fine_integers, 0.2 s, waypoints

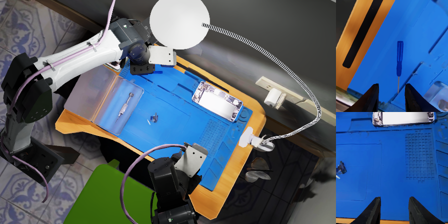R 252 -106 127, 60 12 -79, 8 -99 -9, 28. L 431 142 67, 11 -12 -99, -81 -58 -2, 26. Camera 226 -69 975, 13 8 -99, 55 -83 0
25226,-10634,12661,-28682,-676,-9660,2760,43070,14158,6713,27311,-14102,2344,2624

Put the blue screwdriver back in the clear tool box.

25252,-10646,12676,-28696,-656,-9653,2748,43012,13147,6059,26808,-14243,2509,2650
